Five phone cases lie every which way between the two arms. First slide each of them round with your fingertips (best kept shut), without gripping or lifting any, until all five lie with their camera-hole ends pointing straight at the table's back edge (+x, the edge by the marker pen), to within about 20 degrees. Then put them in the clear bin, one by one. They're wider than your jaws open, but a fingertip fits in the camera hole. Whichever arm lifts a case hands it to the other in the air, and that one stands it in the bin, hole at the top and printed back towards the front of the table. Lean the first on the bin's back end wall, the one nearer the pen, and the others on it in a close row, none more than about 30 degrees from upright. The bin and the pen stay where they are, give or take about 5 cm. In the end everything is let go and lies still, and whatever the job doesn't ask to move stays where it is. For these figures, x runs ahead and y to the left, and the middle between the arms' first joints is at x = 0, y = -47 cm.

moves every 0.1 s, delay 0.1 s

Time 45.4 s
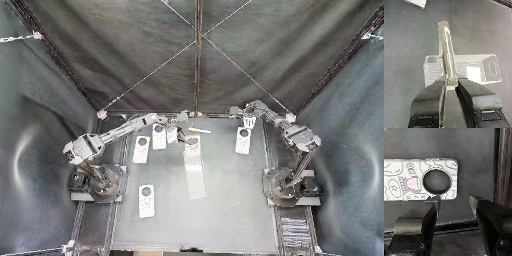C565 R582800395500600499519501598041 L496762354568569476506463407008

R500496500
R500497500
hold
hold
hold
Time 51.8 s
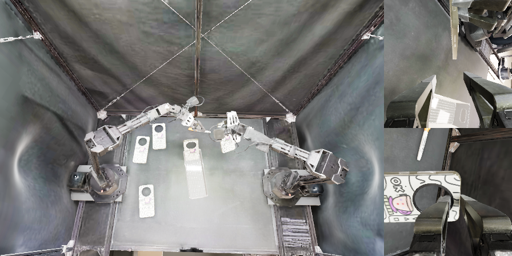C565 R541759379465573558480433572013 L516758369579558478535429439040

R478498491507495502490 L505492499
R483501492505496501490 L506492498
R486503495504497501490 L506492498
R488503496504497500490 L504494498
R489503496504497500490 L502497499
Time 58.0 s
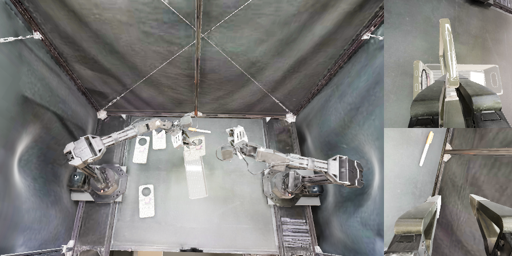C565 R544746358456563564476423560040 L501761351570570483512466407008

L491500488504504501492
L492499489504504500492
L493499489504504500492
L493500490504503501492
L493501490504503501492
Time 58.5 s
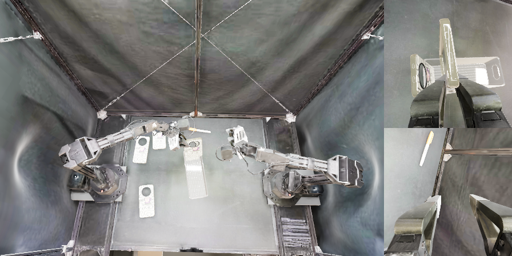C565 R544747358456563564476423560040 L498761348569571485508472404008

L496501492502502501492
L498501494
L499501494
L500501494
L499502494
L500500494
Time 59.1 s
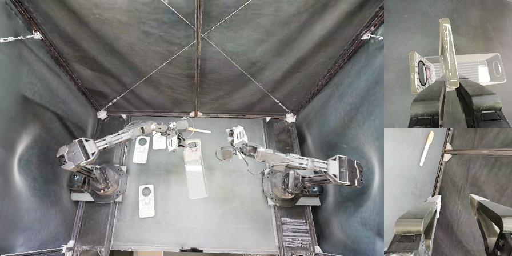C565 R544747358456563564476423559040 L497761347568572485506474404008

L500500496
L500501497
L500501498
hold
hold
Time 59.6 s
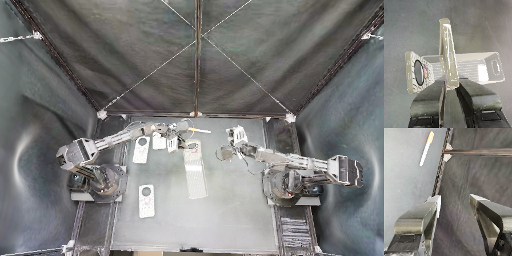C565 R544747358456563564476423559040 L497761346568572485506474404008

hold
L500513500
L501527500501500501492
L502536499
L502537499
L501530499
L501525500
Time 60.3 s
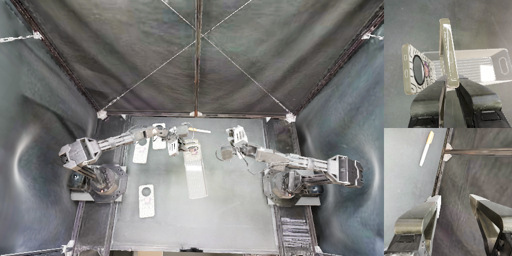C565 R544747358456563564476423559040 L497771346568572486506475403008

L501523501
L500521500
L500519500
L499516501
L499515502
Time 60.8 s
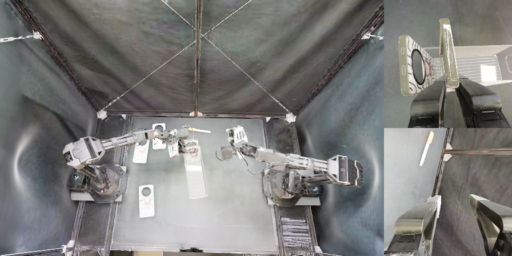C565 R544747358456563564476423559040 L497777346568572486506475403008

L499515504
L499512503
L498511505
L498510506
L498510507
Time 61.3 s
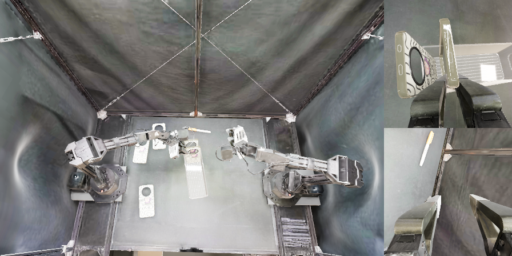C565 R544747358456563564476423559040 L497780346568572485505475403008

L498508506
L498506505
L498506505
L498506505
L498506504
L498505504
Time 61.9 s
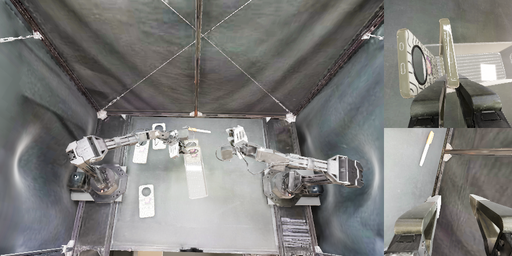C565 R544747358456563564476423559040 L497781347567572485506475403008

L499503502
hold
hold
hold
hold
L500500500500500501514
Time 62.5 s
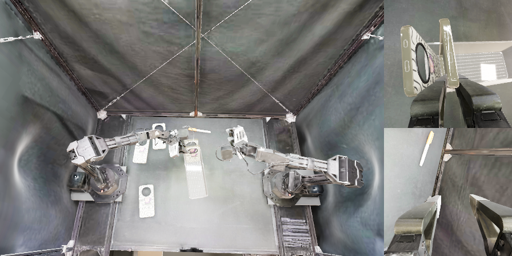C565 R544747358456563564476423559040 L496782347567573485506475403008

L500500500500500501507
hold
hold
hold
hold
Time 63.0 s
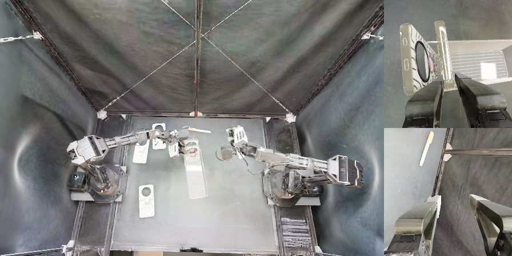C565 R544747358456563564476423559040 L496782347566573485506475403015

L501498500
L494494499
L486490499
L480487499
L475489498
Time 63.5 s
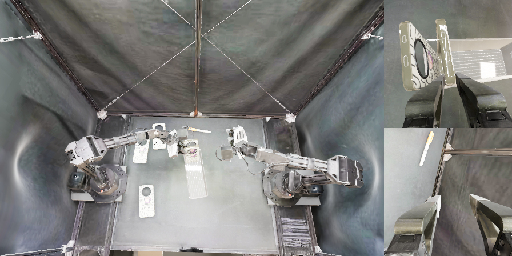C565 R544747358456563564476423559040 L493780347566573485506475403015

L473498488501500503526
L472505479502500507526
L472510474503501510515
L472513473503502511500
L471513475503503512500
